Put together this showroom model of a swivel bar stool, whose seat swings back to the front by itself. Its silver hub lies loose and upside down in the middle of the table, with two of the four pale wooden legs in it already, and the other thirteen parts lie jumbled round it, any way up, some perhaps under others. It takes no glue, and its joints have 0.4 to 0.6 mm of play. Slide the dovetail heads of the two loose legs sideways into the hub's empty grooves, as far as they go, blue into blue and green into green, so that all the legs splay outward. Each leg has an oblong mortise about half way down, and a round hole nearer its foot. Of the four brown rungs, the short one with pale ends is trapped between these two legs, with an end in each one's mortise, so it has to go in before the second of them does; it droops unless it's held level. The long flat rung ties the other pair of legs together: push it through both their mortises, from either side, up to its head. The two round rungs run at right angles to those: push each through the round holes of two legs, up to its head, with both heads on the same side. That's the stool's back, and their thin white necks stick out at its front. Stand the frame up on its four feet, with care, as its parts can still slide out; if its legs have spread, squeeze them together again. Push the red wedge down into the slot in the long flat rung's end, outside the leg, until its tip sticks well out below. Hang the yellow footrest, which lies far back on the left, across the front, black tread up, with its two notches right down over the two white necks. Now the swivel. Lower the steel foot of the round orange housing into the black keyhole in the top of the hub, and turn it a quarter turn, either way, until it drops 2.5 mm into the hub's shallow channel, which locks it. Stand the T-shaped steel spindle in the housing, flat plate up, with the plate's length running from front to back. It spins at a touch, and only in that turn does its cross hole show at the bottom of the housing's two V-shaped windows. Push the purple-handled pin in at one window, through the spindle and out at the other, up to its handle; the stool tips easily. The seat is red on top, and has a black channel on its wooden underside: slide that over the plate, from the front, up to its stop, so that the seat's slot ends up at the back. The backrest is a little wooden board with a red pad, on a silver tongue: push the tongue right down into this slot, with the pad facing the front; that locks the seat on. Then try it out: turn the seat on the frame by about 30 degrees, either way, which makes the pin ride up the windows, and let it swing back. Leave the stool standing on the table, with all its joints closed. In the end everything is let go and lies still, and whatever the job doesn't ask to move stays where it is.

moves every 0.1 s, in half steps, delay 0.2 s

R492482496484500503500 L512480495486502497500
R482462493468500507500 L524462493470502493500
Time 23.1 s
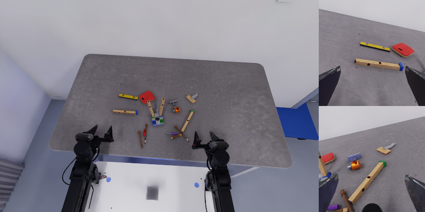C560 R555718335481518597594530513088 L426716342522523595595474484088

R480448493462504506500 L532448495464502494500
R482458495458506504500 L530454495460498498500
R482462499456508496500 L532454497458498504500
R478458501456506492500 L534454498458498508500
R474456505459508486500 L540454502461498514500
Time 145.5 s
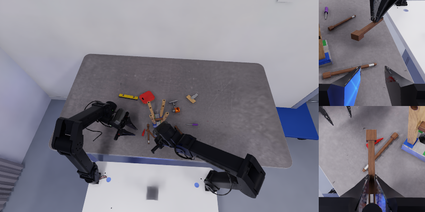C560 R494723327446575538568512572008 L466723335583549473475489404032

R474498511510460498493
R469498515506466498493
R473498513504472498493
R478498511502476500493
R482496509504482502493
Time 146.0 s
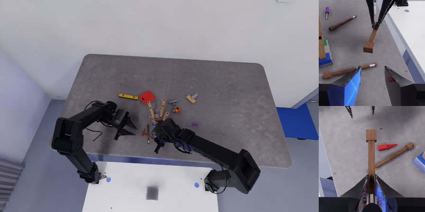C560 R490726328439576521542509590008 L466723335583549473475489404032

R484494509504484502493
R484494509504486502493
R486494511504486502493
R486496509502486502493
R488492509504490502493
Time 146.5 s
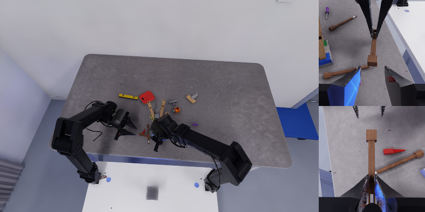C560 R487729329438577513533511594008 L466723335583549473475489404032

R492488504504494502493
R494486504506496504493
R496486504506498504493
R496486504504498504493
R496486504
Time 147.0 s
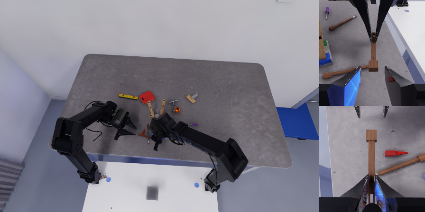C560 R486730330438578509528512595008 L466723335583549473475489404032

R496488504
R498492504
R498496502
R498496502
hold
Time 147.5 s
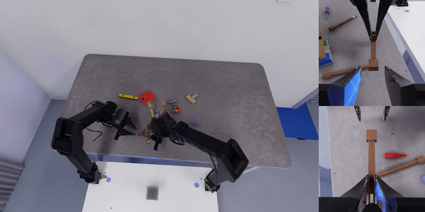C560 R486728330437577510527510596008 L466723335583549473475489404032

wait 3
L508506496
L514510493498498500500
L516510495
L514508499
L510504502
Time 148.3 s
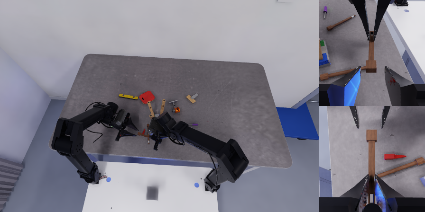C560 R486728330436577510527510596008 L468724334583549473476488404032

L510504500
L512506499
L512508497
L510504500
L506502502500500500468
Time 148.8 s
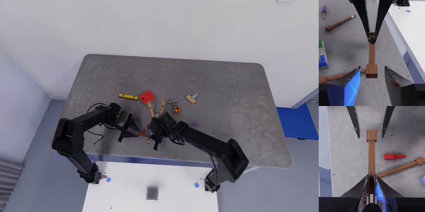C560 R486728330436577510527510596008 L471726333583549473476488404032

L502500502500500500468
L500500502500500500482
L500500502500500500487
L500500502500500500487
L500500502500500500487
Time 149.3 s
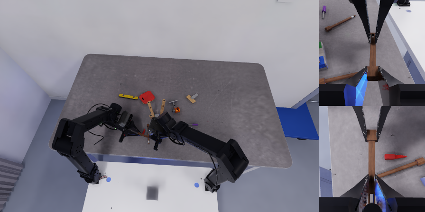C560 R486728330436577510527510596008 L471726333583549473476488404014

hold
hold
hold
hold
R500500500502500500514
R500500500500500500512
R502502500500500500509
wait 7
R510484498
R522470495
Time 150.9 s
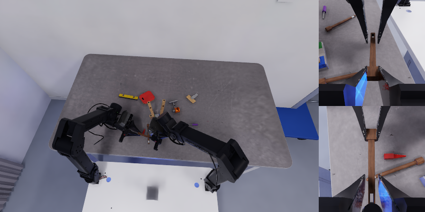C560 R486728330437577510527510596017 L471726333583549473476488404014

R537462478498500494500 L488496509500496498490
R542460462497500488500 L475492517502492498490
R535474466498500490500 L477492513502494498490
R536484460497500486517 L477494519504490496490
R544486450497502482517 L473496529504482494490
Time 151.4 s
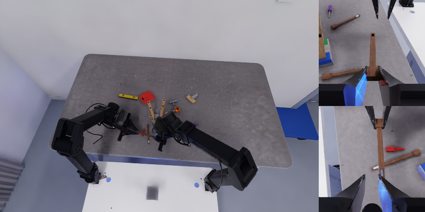C560 R492720326438578510528510596017 L469726335584548477480488403014

R551484440497502480509 L470498537506476492490
R555490441497502478500 L468498539506476492490
R559494443497502478500 L466496540506476492490
R562494445499504478500 L464496538506476492490
R541498466499504484500 L479496523506484494490
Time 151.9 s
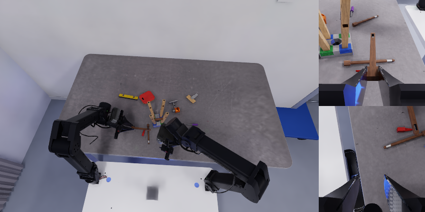C560 R504715313449586509528507596032 L461726344590544494497492400014

R545494474501502482500 L483494533506486496490
R557488469503500478500 L480494547506482494490
R568480463503498476500 L475494557506478494490
R552470500503494480500 L493496558504484494490
R536458534503490482500 L511498556502492496490
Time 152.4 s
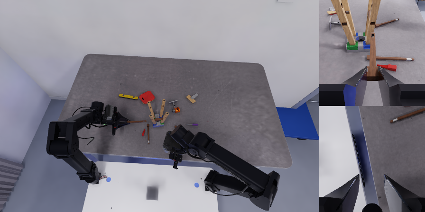C560 R516712304461592510529502596032 L455725354591539511513497401014

R522458545505488486500 L516496549
R510470550504486490500 L520496533502496500490
R499478560502488494500 L525498521
R491482568500488498500 L527502519
R494488538500492500500 L515504513
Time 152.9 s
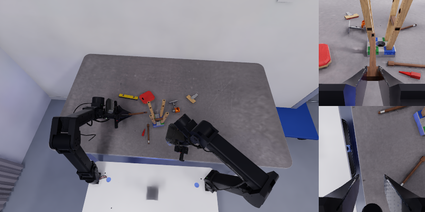C560 R520704314469595510522497597032 L458724362592537514516497401014

R496492538500492502500 L504504508
R494492554500492504500 L500502504
R493494572500492504500 L500502504
R496496542500492504500 L500502504
R498498542500492504500 L500502504
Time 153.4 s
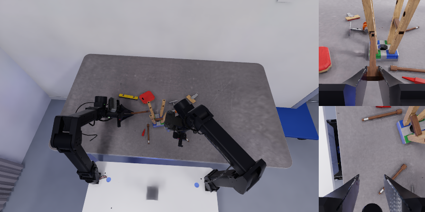C560 R518702329468594509517497598032 L461724364592537515517497402014

R499500556500490506500
R501504572500492506500
R500502542500492504500
R500506540500492506500
R502510554498490508500
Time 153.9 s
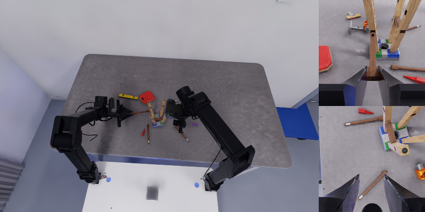C560 R518702344464593508513496599032 L461725364591538515518497402014

R505516568498490510500
R503522566497488512500
R501526564495486514500
R503528556495486514500
R494534548491486520500
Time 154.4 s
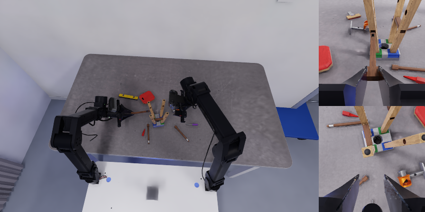C560 R519706358457590505507497600032 L461724364591538515518497402014

R484542545487484527500
R483538531489486523500
R473538517485486527500
R464536512483486531500
R472530501485490523500
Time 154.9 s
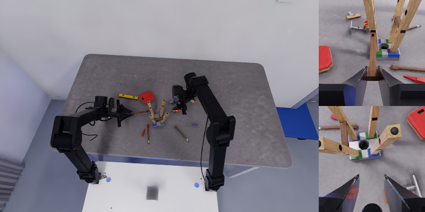C560 R517716371441581495496504600032 L461724364591538515518497402014

R476526501487492521500
R476520503489494523500
R478528501485494521500
R482520501489494517500
R484514497491496512500
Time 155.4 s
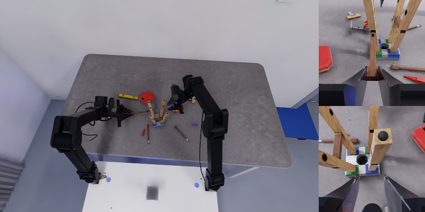C560 R510723373430570485489510599032 L461724364591538515518497402014

R486512493492498506500
R486512493494500504500
R488514493494500504500
R486514493492500504500
R486512493492500504500
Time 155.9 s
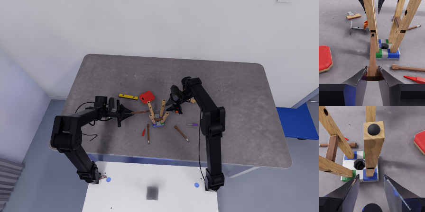C560 R508726374426565482486512598032 L461724364591538515518497402014

R490510492492500502500
R494506492492500502500
R496504492494500502500
R498504492494500500500
R498504494494500500500
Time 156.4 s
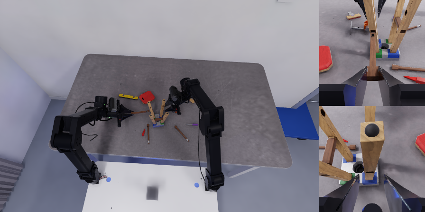C560 R506727373425563481486512598032 L461724364591538515518497402014

R498502494494500500500
R498502494
R498502496
hold
hold
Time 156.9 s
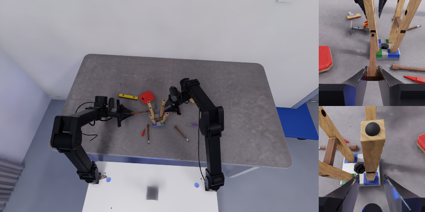C560 R505727373425563480486514598032 L461724364591538515518497402014

hold
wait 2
R494508496
R488512495
R484514497
R486510499500500500500
